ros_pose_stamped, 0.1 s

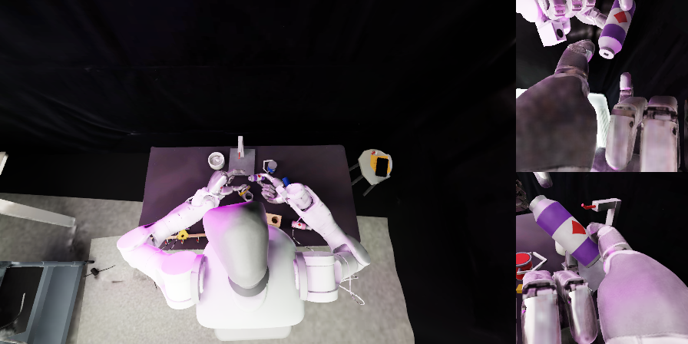R 423 -51 224, 63 75 21, 30 -48 82, 28, tips -42 -78 194, -40 -121 199, -24 -81 96, -2 -80 90, 17 -88 80. L 405 26 251, 15 -97 -20, 89 4 46, 49, tips -46 68 189, -46 132 194, -24 86 93, -4 87 86, 15 92 76. Camera 41 -14 1267, 36 -2 -93, -3 -100 2
right_pose: {position: {x: 0.4231, y: -0.0511, z: 0.2244}, orientation: {x: 0.371, y: 0.506, z: 0.777, w: 0.052}}
right_gripper: {position: 0.0281}
right_thumb: {thumb_x: -0.0416, thumb_y: -0.0782, thumb_z: 0.1940}
right_index: {index_x: -0.0398, index_y: -0.1211, index_z: 0.1992}
right_middle: {middle_x: -0.0236, middle_y: -0.0809, middle_z: 0.0962}
right_ring: {ring_x: -0.0019, ring_y: -0.0803, ring_z: 0.0895}
right_little: {little_x: 0.0170, little_y: -0.0877, little_z: 0.0803}
left_pose: {position: {x: 0.4052, y: 0.0260, z: 0.2506}, orientation: {x: 0.632, y: 0.447, z: -0.283, w: 0.566}}
left_gripper: {position: 0.0490}
left_thumb: {thumb_x: -0.0464, thumb_y: 0.0683, thumb_z: 0.1886}
left_index: {index_x: -0.0461, index_y: 0.1324, index_z: 0.1945}
left_middle: {middle_x: -0.0241, middle_y: 0.0865, middle_z: 0.0931}
left_ring: {ring_x: -0.0045, ring_y: 0.0866, ring_z: 0.0861}
left_little: {little_x: 0.0146, little_y: 0.0918, little_z: 0.0759}

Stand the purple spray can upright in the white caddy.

right_pose: {position: {x: 0.4231, y: -0.0511, z: 0.2244}, orientation: {x: 0.371, y: 0.507, z: 0.776, w: 0.051}}
right_gripper: {position: 0.0000}
right_thumb: {thumb_x: -0.0417, thumb_y: -0.0781, thumb_z: 0.1941}
right_index: {index_x: -0.0397, index_y: -0.1209, index_z: 0.1992}
left_pose: {position: {x: 0.4080, y: 0.0032, z: 0.2464}, orientation: {x: 0.633, y: 0.446, z: -0.283, w: 0.566}}
left_gripper: {position: 0.0515}
left_thumb: {thumb_x: -0.0461, thumb_y: 0.0690, thumb_z: 0.1886}
left_index: {index_x: -0.0460, index_y: 0.1322, index_z: 0.1944}
